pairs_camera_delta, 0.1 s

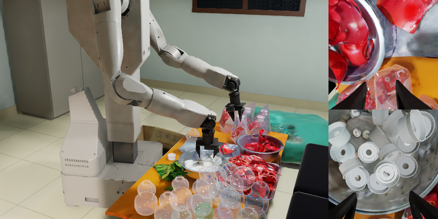R 212 230 1741, 1 85 53, 100 4 -9, 66. L 419 57 2010, 15 96 25, -87 1 50, 37. Base. Camera 935, 0 -94 -34

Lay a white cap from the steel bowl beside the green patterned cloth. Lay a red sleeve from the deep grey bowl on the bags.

R: position x=+0 y=+0 z=+0 rotation rx=+0.0 ry=+0.0 rz=+0.1 grip=-1 | L: position x=+26 y=+5 z=+1 rotation rx=+0.2 ry=-4.8 rz=+1.4 grip=+3 | base forward=+0 left=+0 turn_left=+0.0
